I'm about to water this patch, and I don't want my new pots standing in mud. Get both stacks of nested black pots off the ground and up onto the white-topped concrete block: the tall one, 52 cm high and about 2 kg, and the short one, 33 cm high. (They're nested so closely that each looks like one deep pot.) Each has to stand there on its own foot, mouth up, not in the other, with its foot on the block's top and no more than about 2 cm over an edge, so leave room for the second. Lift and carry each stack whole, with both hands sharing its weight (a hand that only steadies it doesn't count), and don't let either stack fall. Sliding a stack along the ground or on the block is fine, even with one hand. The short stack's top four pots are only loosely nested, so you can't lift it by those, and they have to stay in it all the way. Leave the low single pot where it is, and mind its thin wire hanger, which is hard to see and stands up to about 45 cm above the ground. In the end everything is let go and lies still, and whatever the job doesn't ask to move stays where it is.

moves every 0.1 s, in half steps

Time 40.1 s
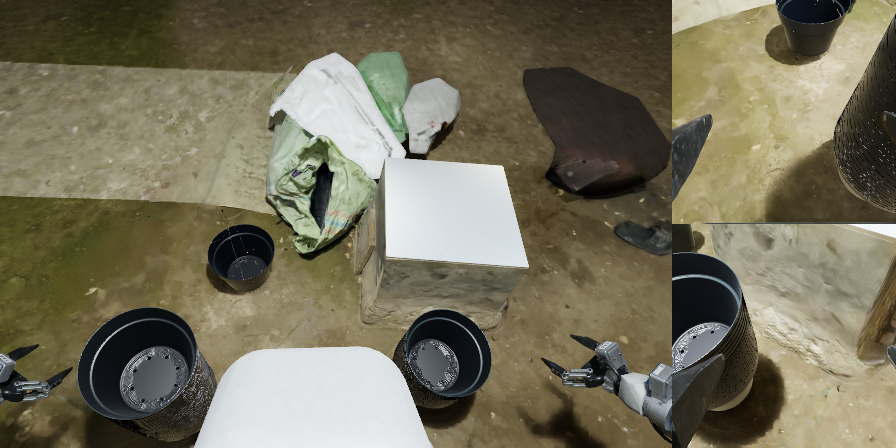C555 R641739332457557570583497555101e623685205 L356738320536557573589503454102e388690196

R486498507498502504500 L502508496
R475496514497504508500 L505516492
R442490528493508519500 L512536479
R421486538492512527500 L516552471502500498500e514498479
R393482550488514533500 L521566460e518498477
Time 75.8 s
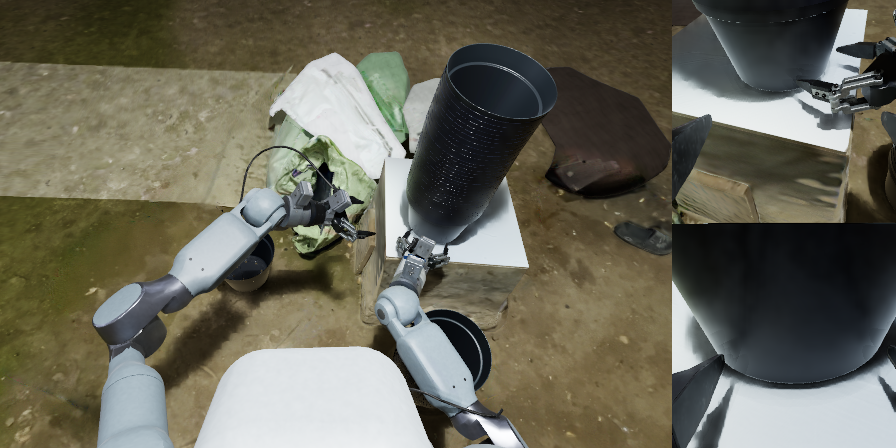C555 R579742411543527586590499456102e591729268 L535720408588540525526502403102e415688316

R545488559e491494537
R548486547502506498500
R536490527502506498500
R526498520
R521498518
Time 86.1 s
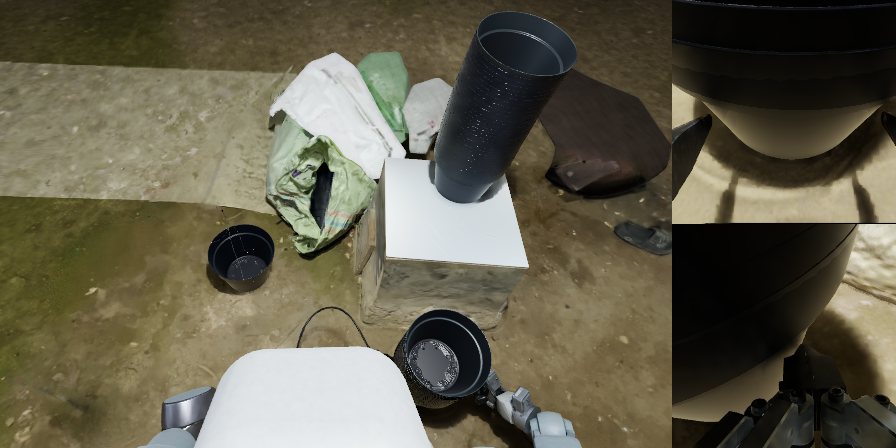C555 R607821340445553565576500565000e615715239 L564818333586550512514499401102e437730282

R481498493500496502500 L516488501502502496500
R473498492500494504500 L518486501
R467500490500492504500 L524482500502502496500
R463496491500492504500 L532472500502502494500
R461492491500492504500 L534464499501502492500
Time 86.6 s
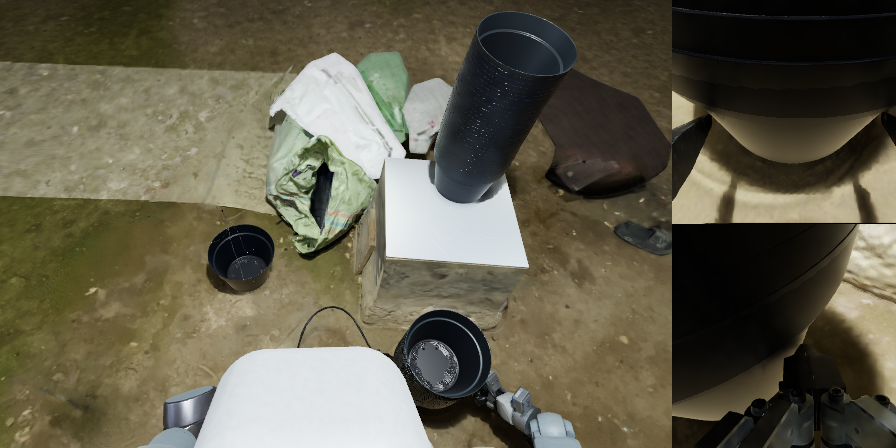C555 R606821339446554564576500565000e615714238 L565818333586550512514500401102e437730282

R462482495502492506500 L536454499503502490500
R464474501504490506500e493504486 L540442501503502488500
R464470501502490504500e495500484 L540434503503502488500e495492512
R466468503502494504500 L542428503503502488500e493492515
R464476501504494504500 L540436503503502490500
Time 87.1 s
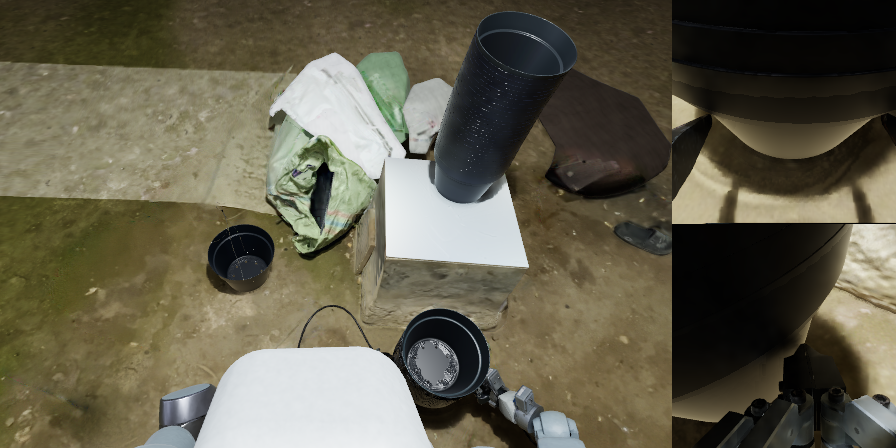C555 R606817339445554564576500565000e615713234 L565816333585551512514500401102e436729283

R466488499502492506500 L540444501503502488500
R466494499502492506500 L540448501503502488500
R466494499502492504500 L540450501503502488500
R468496496502494504500 L540450499503504488500
R466496497502494504500 L540450499503504488500
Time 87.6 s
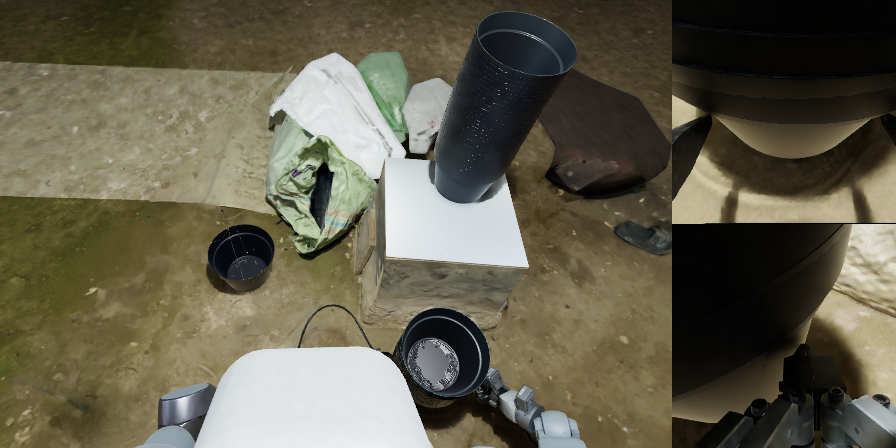C555 R606816339445553564576500565000e616713234 L565815333585551512514500401102e435729283

R466496497502492504500 L540450501503502488500
R466494499502492504500 L540452501503502488500
R466494499502492504500 L540452501503502488500
R466496497500492504500 L540452499503502488500
R466496497500492504500 L540452499503502488500
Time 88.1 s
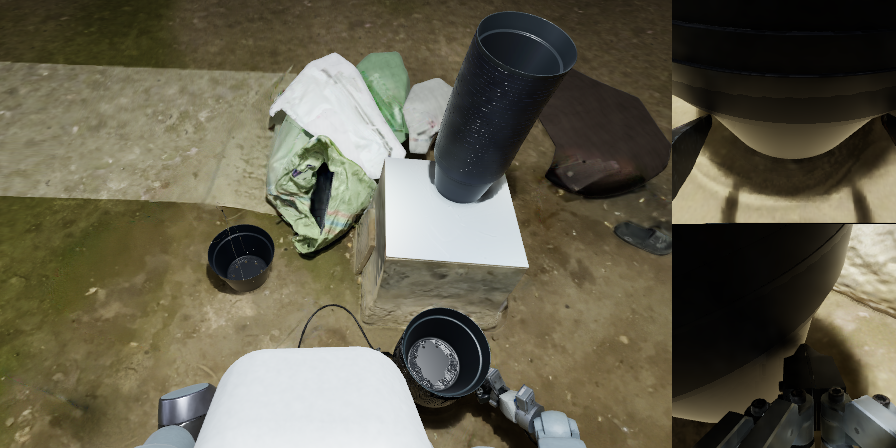C555 R606816340445553564576500565000e616713234 L565815334585550512514500401102e435729283

R466496497500492504500 L540452499503502488500
R466496497502492504500 L540452499503502488500
R466496497502492504500 L540452499503502488500
R466490497502492504500 L540446499503504488500
R468484496500494504500 L540440499501504488500
R468470496500494504500 L540428499501502488500
R468460500502492504500 L540416503503502488500
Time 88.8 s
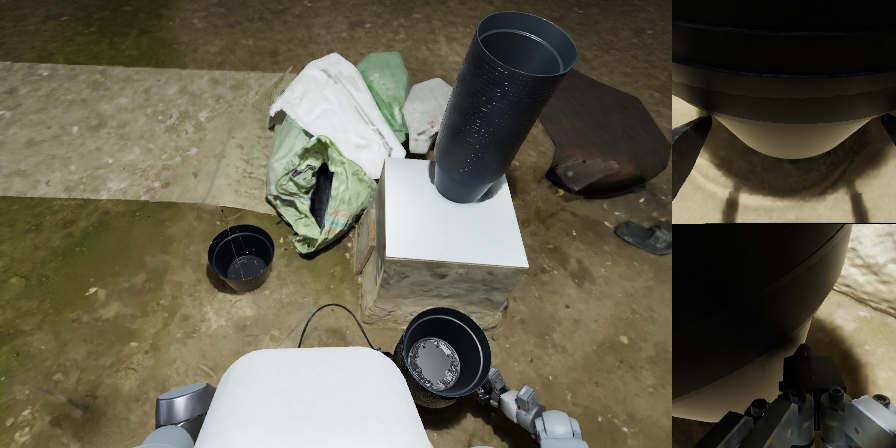C555 R606814339445554564576500565000e617711232 L565813333585551512514499401102e433729283

R466446507504492504500 L538404505505502488500
R467438509504492506500 L537396507503502488500
R467426511504492506500 L537384509503502488500
R467418513504492504500 L535378511503502488500
R465406517504492504500 L533368516503502488500
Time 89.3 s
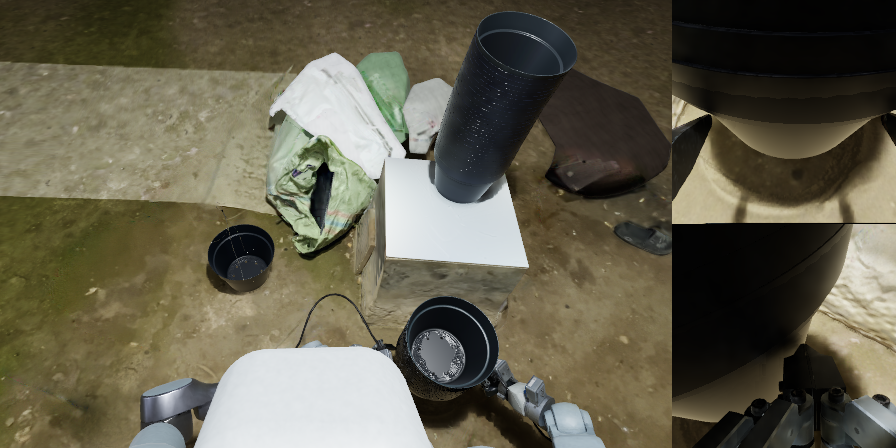C555 R606801340444553564575500566000e622704227 L565800334585551512514499401102e427727284

R463398519504492504500 L531362516505502488500
R463394521504492504500e518460477 L529356518505502488500
R461392521504492504500e516462479 L529356518503502488500
R462390523504492504500 L528356520503502488500
R460390525504490504500 L524358522505502490500e495490512
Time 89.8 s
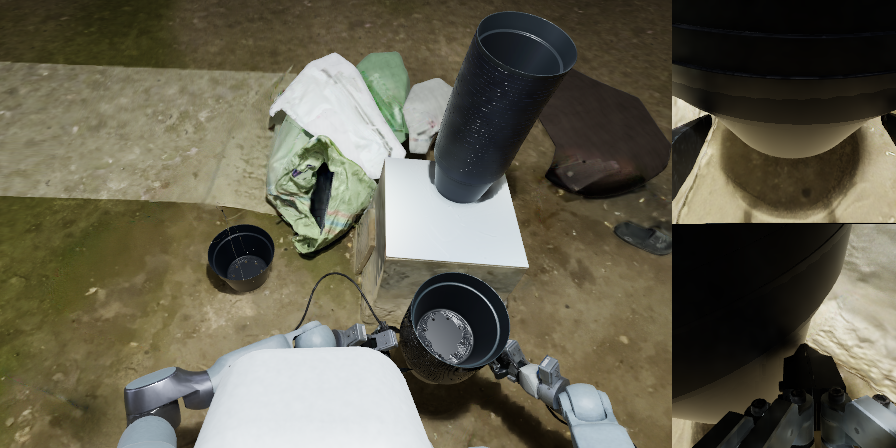C555 R606777346445554564575500566000e628691222 L564776340585551513516499401102e421722289

R460392525504490504500 L522360522505502490500e497492512
R460394527504490504500 L522360520505502488500
R458394527502490506500 L520362523505502490500
R458392527502490506500 L518364523505504490500
R458392527504490504500 L518364523505504490500
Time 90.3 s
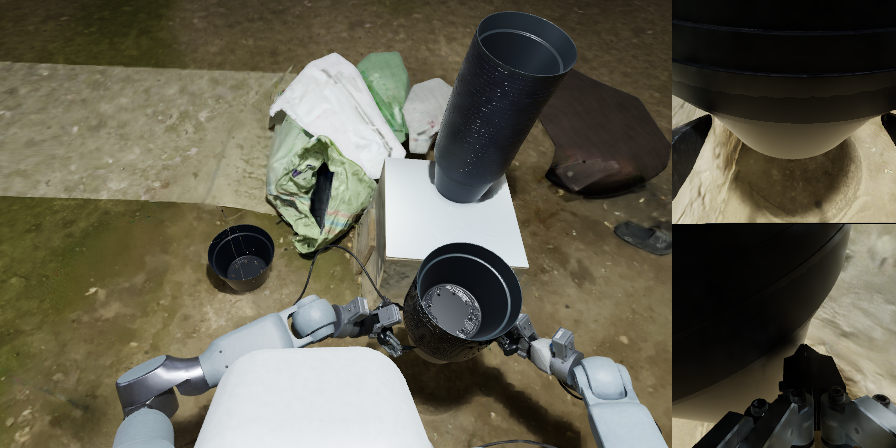C555 R605754354444554563575501566000e632683223 L563753347585551514517500401102e419718293

R458392527504490504500 L516366523503504490500
R456392533504490504500 L516370527503502490500
R457392537504488504500 L514372531505502492500
R455398545504488504500 L513378539505502492500e502450554
R454404552504490504500 L512382547505504492500e500440560
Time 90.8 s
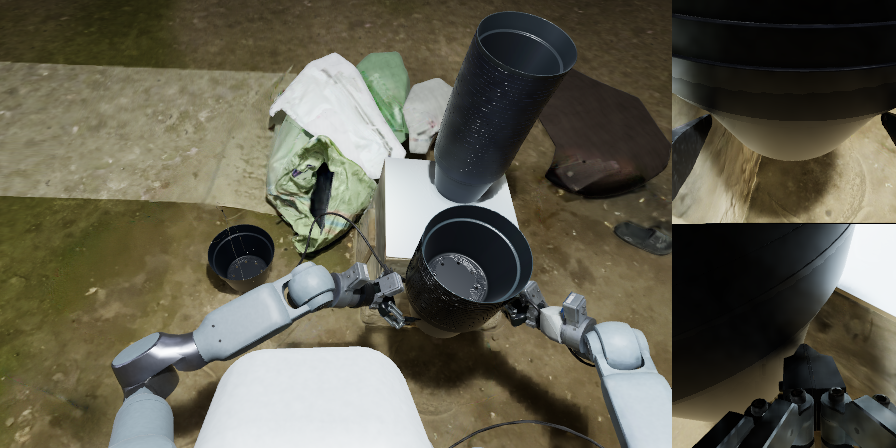C555 R603733365443554562574500567000e636676229 L562731357585550515518500402102e419709302

R450414562504490504500 L508398556505504492500
R451422568504488506500 L504412560504502494500
R455436566504490506500 L506424558504502494500e505444546
R461450563502492504500 L512428555503504492500e505440546
R463466547502490504500 L513442539503506492500
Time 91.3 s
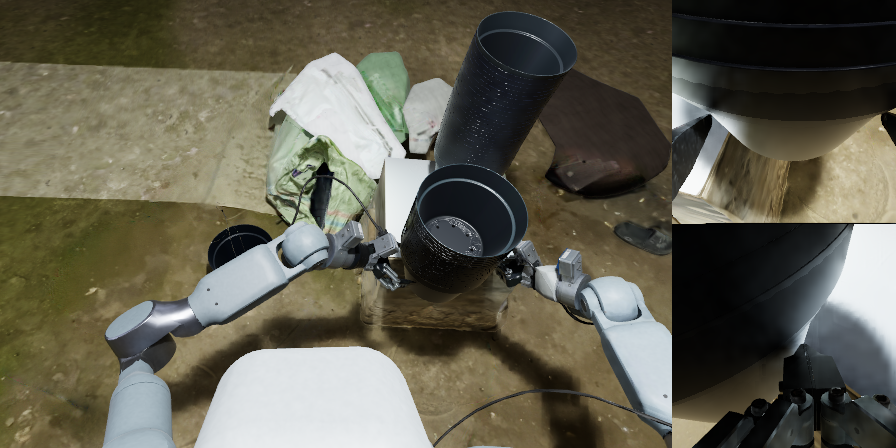C555 R599721382441552562573500568000e641660248 L557719374585551517520500402102e418697313

R463472547502490502500 L511454539503504492500
R466480555500492502500e472332630 L513458545503504492500
R470494548500492496500e471426596 L517458539503506492500e512454531
R466496553500492502500 L517460543504506494500e516450533
R461486565502492502500 L514466553504504496500
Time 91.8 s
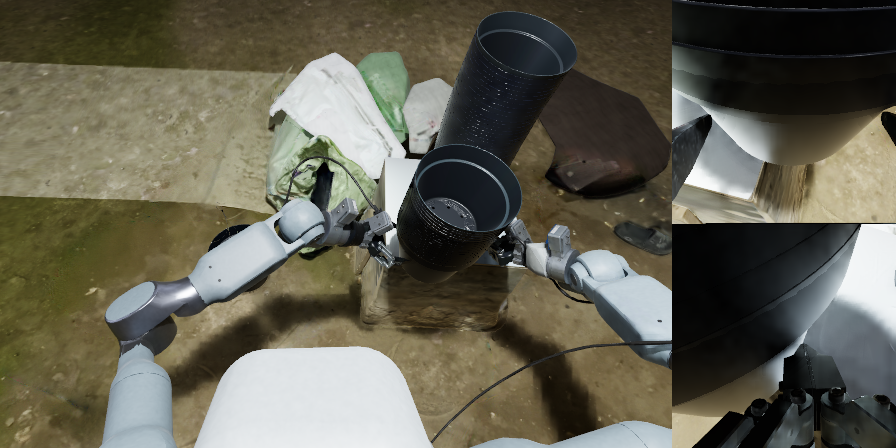C555 R597721394441553560572501569000e637632271 L556717386585550517519500402102e420689318

R459474563506492502500 L514472549504502494500
R456480561504492504500 L514478547504504494500
R455486568504490506500 L514480551502504494500e534468526
R456480557506490504500 L515474541502504494500
R458482553504492504500 L519476539504504494500
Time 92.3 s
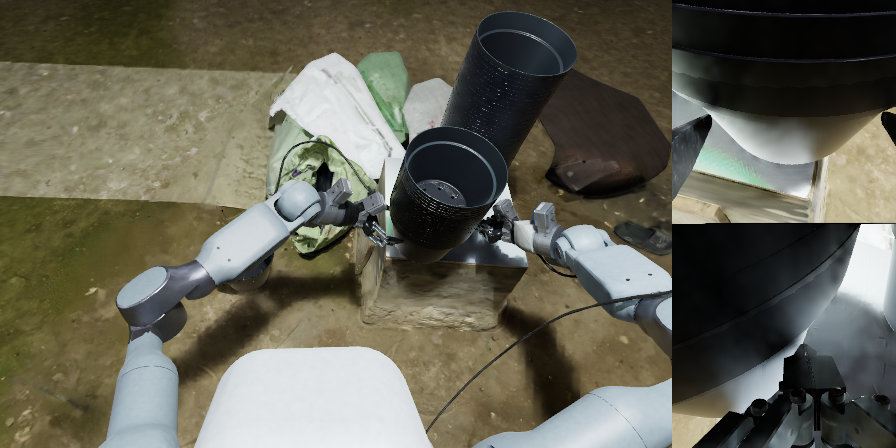C555 R594722410440553560571500570000e629631290 L553718402585550517520500402102e426683323

R454488558504492504500 L521480541504504494500
R455484543504492504500 L520478527504504494500
R457484535504492506500 L521478518504504494500
R457490535504492506500 L525482518504504494500
R458488527504492504500 L527480512502504494500
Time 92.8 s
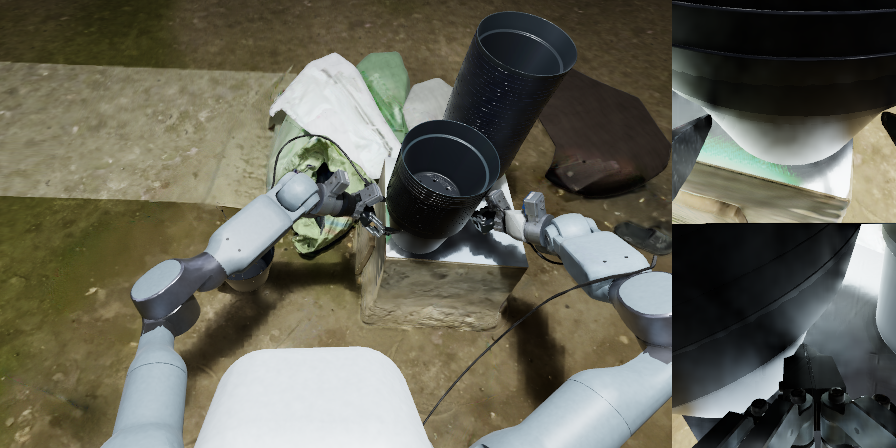C555 R592725420441554560571500570000e624634300 L551721411585550518521500402102e432681325

R457490517504492504500 L528484502502504494500
R459496513504492506500 L530488498504504494500
R457496509504490506500e493518513 L528488496504506494500
R458494503502490506500 L529488492502506494500
R460490501502492506500 L529484490502504494500
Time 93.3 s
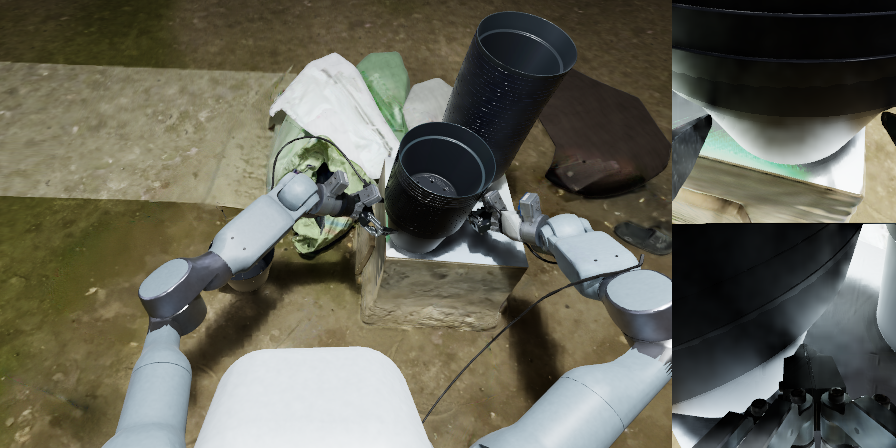C555 R592729421440554560571500571000e622638302 L551725412585550518521500402102e434681325

R462492499500492504500 L529484488504504494500
R460492499500492504500 L527484488504504496500
R460496499500492504500 L525488488502504496500e504490504
R462500495500492504500 L525492486
R462498495500492504500 L523490484502504496500
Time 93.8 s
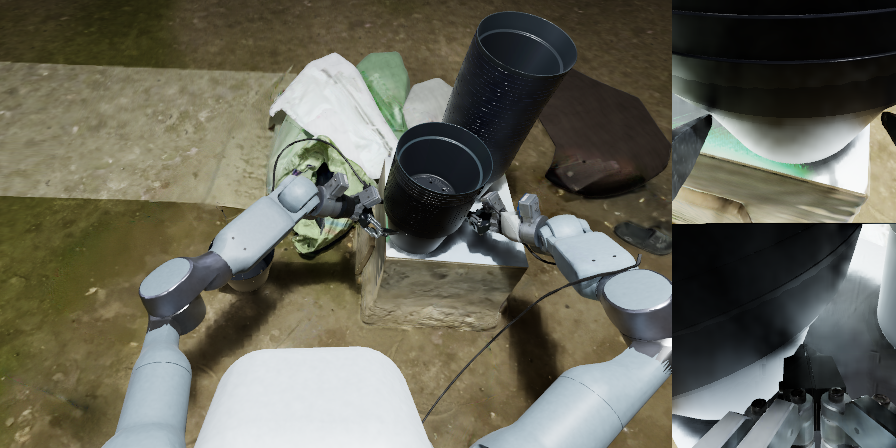C555 R592729422440554560571500571000e622638303 L551726413584550519522500402102e434681326

R461496493500492504500 L525486482502506496500
R461496493500492504500 L525484482502506496500
R461496493500492504500 L525484484502506496500
R461496493498492504500 L527484484500506496500
R461496493498492504500 L527484484500506496500
R461496493500492504500 L527484484502504496500
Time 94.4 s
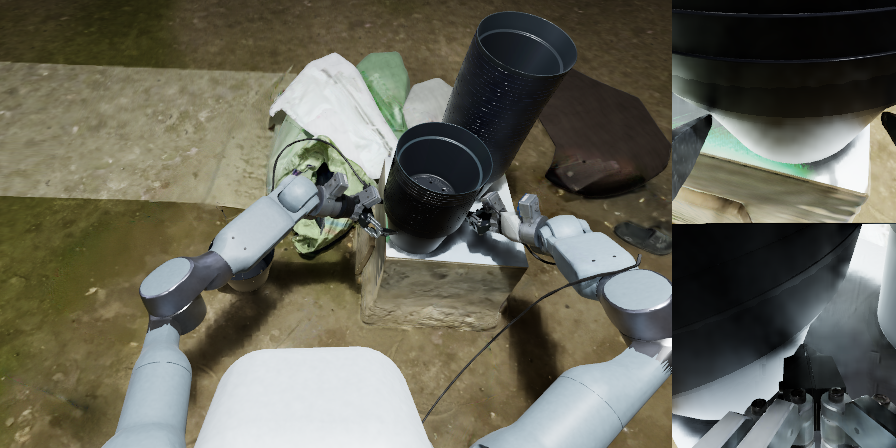C555 R592729422440553560571500571000e622638303 L551727413584550518521500402102e435680326

R462496495500492504500 L527484484502504496500
R462496495500492504500 L527484482502506496500
R461496493498492504500 L527484482502506496500
R461496493498492504500 L527484484502506496500
R463496493498492504500 L527484484502506496500
R463496493500492504500 L527484484502504496500
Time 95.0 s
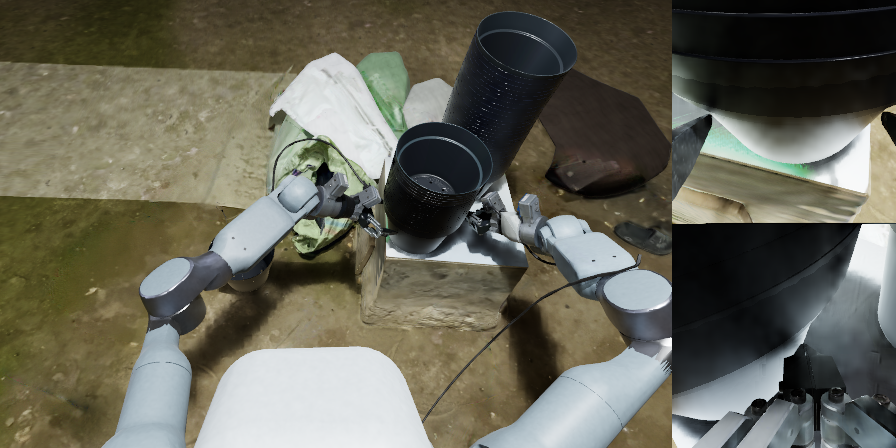C555 R592729422440553560571500571000e622639303 L551727413584550519521500402102e434680326

R470498496500494502500 L521488484
R476498498500496502500 L517492487500504498500
R486498501500498502500 L509496487
R496498504500498500500 L501498490498502498500
R507498508500500500500 L491500489
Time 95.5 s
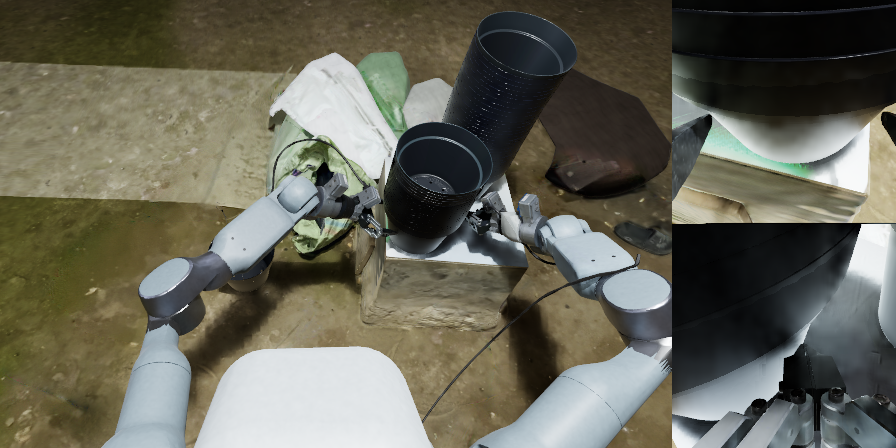C555 R592730422440553559570500571000e622639303 L551727413585550518521500402102e433681325

R517498513 L483502489498500500500
R533496510500502498514 L469500490
R545494507500502498507 L459496489
R550482476502502500529 L446484478
R556474448502502500525 L439472468
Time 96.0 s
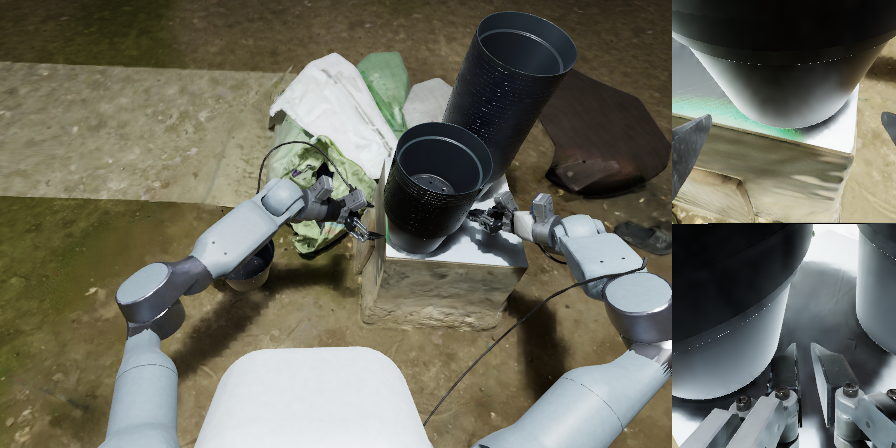C555 R601727420441553560571500570018e624639300 L540726409584551518522499402102e423681322

R556464424500500500540 L431458461
R552458418500500500540 L426454455
R549460426500500502540 L433458459
R539466435500500502540 L445462462
R527476458500500500537e526506440 L466472470
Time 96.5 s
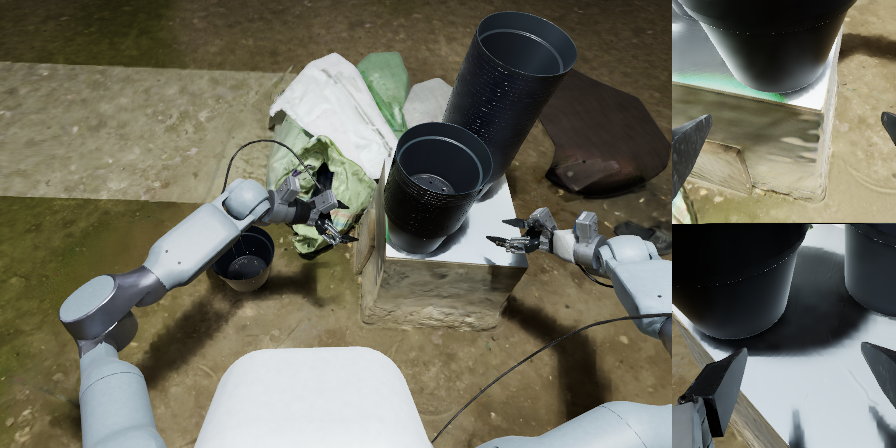C555 R615720401441554560571500570082e634635282 L523718401584551519522499402102e405679315

R516482473502500502525e519510456 L477478482
R503486490502500502512 L491486489
R498492498 L496490496
L500492498
L500494498
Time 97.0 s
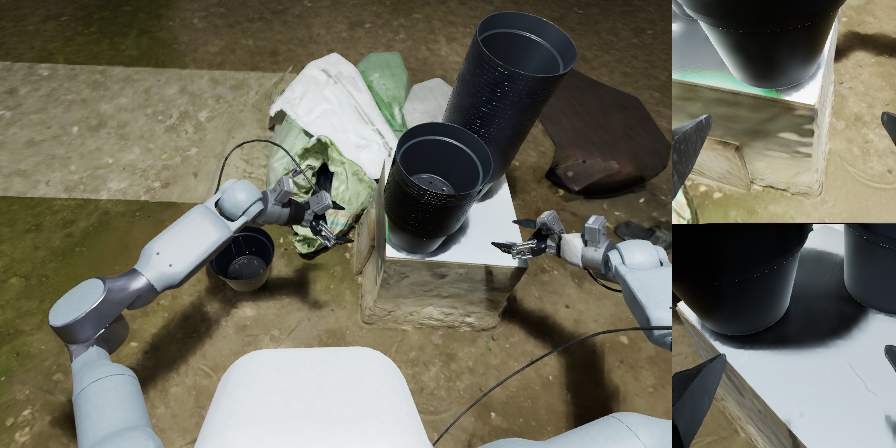C555 R616718399441553560571500570100e636636277 L521717399584551518521499402102e403678313

L500494498
L500494500
L500496500
hold
hold
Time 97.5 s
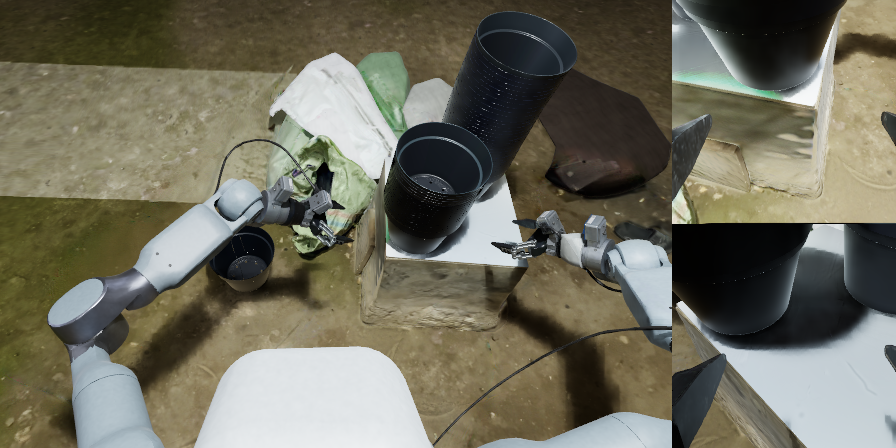C555 R616718399441553560571500570100e636636277 L521716399585550518521499402102e402678313

hold
hold
hold
hold
hold
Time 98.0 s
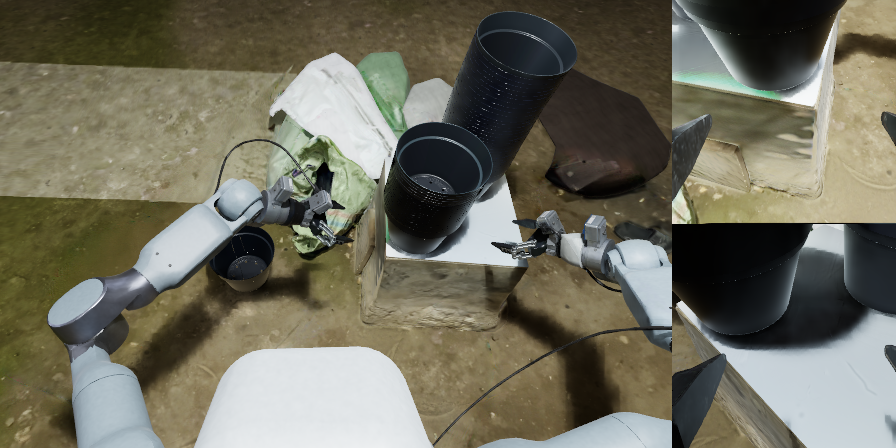C555 R616718399441553560571500570100e636636277 L521716399585550518521499402102e402678313

hold
hold
hold
hold
hold
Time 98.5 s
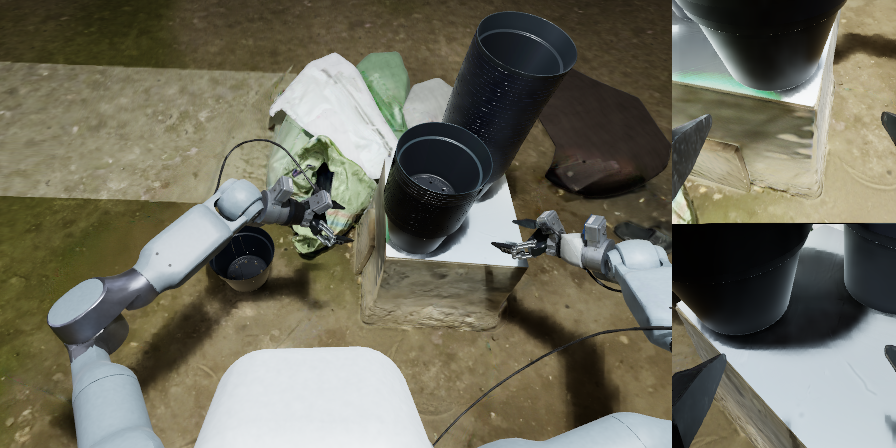C555 R616718399441553560571500570100e636636277 L521716399585550518521499402102e402678313

done
